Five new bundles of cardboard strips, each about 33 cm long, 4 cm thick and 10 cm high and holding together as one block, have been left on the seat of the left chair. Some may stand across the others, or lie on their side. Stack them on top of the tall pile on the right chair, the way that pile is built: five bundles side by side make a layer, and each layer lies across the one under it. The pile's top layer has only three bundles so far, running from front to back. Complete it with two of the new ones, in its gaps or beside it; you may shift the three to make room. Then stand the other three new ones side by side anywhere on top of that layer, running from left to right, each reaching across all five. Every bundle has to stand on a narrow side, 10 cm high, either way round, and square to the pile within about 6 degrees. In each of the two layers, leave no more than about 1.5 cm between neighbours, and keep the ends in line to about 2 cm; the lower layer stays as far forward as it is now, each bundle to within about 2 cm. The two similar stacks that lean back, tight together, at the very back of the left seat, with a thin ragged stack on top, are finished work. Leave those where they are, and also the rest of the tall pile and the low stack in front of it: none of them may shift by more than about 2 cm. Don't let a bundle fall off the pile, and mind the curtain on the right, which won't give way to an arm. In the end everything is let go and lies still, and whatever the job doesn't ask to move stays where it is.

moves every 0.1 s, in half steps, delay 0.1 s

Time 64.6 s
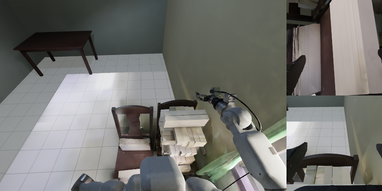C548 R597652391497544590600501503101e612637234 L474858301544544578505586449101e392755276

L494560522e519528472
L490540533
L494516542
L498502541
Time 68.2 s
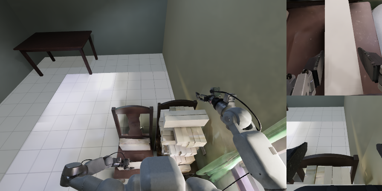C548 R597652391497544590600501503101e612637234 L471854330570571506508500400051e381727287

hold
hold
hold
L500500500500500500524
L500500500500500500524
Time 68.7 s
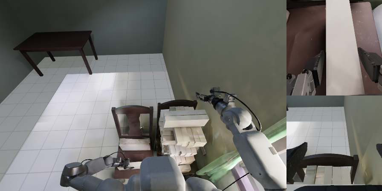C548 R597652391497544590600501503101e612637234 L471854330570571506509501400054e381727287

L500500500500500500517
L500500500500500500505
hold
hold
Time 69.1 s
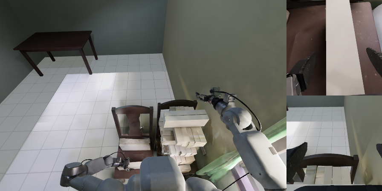C548 R597652391497544590600501503101e612637234 L471854330570571506509501400074e380727287

hold
L502482500
L502464500
L504440497501500496500
L505426495500500492500
L507436494500500492500
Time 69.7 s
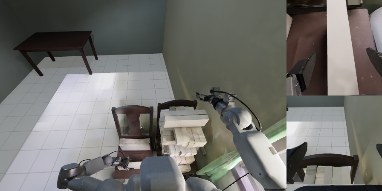C548 R597652391497544590600501503101e612637234 L471845329571570506508500400075e379723284

L507450496503500493500
L505472495
L504488497
hold
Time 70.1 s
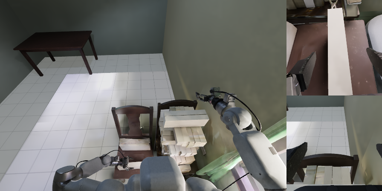C548 R597652391497544590600501503101e612637234 L472837329574567507508501400075e377719279

hold
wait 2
L498520502
L499542506498502502500
L498564502
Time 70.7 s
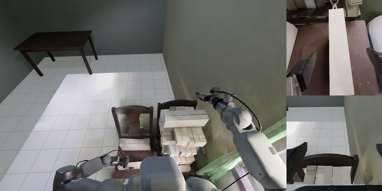C548 R597652391497544590600501503101e612637234 L472839330574567507508501400075e377720281

L498572502498504502500
L495568497
L495554497
L497532495500500502460e506522499
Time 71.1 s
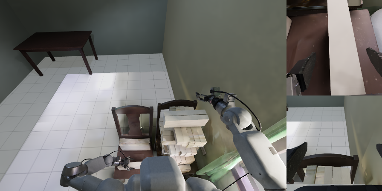C548 R597652391497544590600501503101e612637234 L472851331573568505506501400075e381727287

L499514494500500500460e501512494
L500502498500500500460
L497502496498500500460
L498502498498500500464
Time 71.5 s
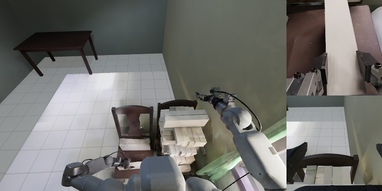C548 R597652391497544590600501503101e612637234 L472854330573568505506501400037e382729287

L498502500500500500464
L498502500500500500464
L498478500
L498454502
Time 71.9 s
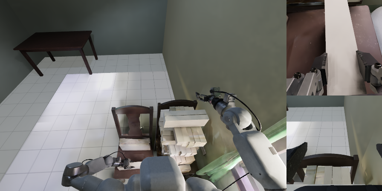C548 R597652391497544590600501503101e612637234 L472854330573568504506500400036e381728287

L504406507
L516370517
L515350536505504495490
L509348545505508495490e483456446
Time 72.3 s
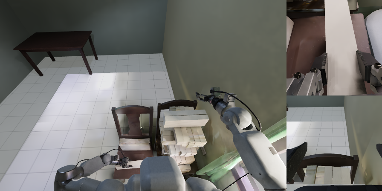C548 R597652391497544590600501503101e612637234 L469838330571570503506498400036e377720280

L499354564507510496490e488472464
L494362579509512496490
L491366584507514496490
L491366586508514498490
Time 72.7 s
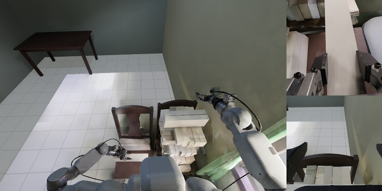C548 R597652391497544590600501503101e612637234 L467812340572569498498499400036e375713274

L500362578508510498490
L511354563507508496490
L523350542507506496490e500498502
L531348530508502498490e500498500
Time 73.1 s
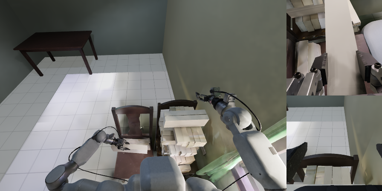C548 R597652391497544590600501503101e612637234 L466787352571570495492501400036e375710277

L542346514507500496490
L545348501507500496490
L547350492507498496490
L550354486507498496490
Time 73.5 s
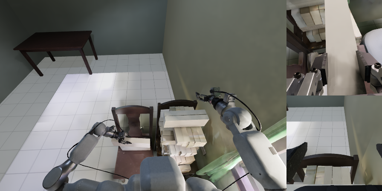C548 R597652391497544590600501503101e612637234 L473759354572570497494502400036e375709277

L551356479508498498490
L551356479506498499490
L559358480505498497490e510488539
L566360482507496496490
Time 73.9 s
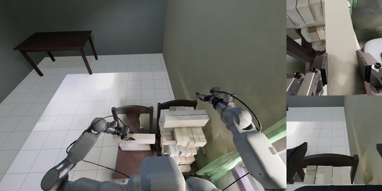C548 R597652391497544590600501503101e612637234 L482733351572570501498503400036e376704280

L580370484508498498490
L589380486508498500490
L603398493505496503490e539322512
L620400500507494503490e557322519
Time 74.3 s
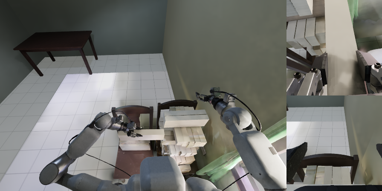C548 R597652391497544590600501503101e612637234 L498711348573568504500505400036e380689287

L630424506507496503490e571350537
L627450513507498503490
L630474514
L638478515506500499490
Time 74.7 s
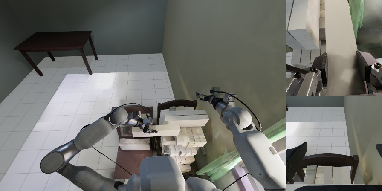C548 R597652391497544590600501503101e612637234 L524699350572569508504507400036e393662296

L640488514
L640490514503502495490e605444562
L641492518503502495490e609448555
L635494523
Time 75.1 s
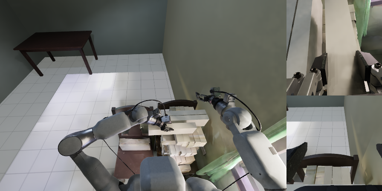C548 R597652391497544590600501503101e612637234 L552699352572569509504509400036e413652310

L621504530
L609510535503502495490
L582512532
L561508528e563482508
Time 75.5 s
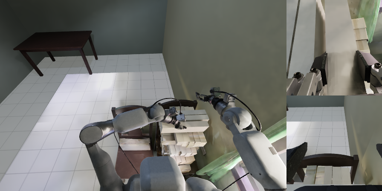C548 R597652391497544590600501503101e612637234 L574704358571569509503510401036e433647320

L532496518e535478493
L510486510
L505480505
L506482501
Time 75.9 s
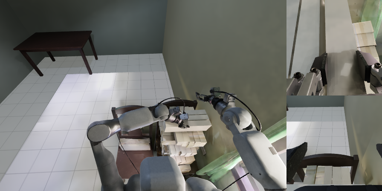C548 R597652391497544590600501503101e612637234 L579706360572569509503510401036e440645321

L506482501
L506482501
L504484501
L504490499
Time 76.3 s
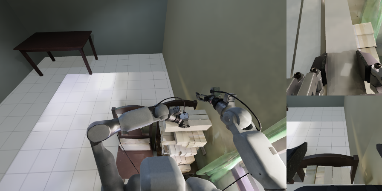C548 R597652391497544590600501503101e612637234 L579705361572569509503510401036e440645321

L502494500
hold
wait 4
L500518502
L500536500
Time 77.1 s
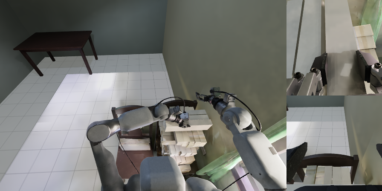C548 R597652391497544590600501503101e612637234 L580704361573568510503511401036e439645321

L498536498498500502514
L495522497498500502513e510486488
L498506498500500500512e510478482
L493522493499500506500
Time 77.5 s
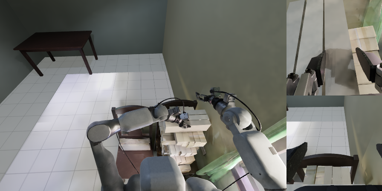C548 R597652391497544590600501503101e612637234 L581705362575565511504512401047e439645320

L486504493497502507500
L480478492497502507500
L440462496495500503512
L403460497494500499512
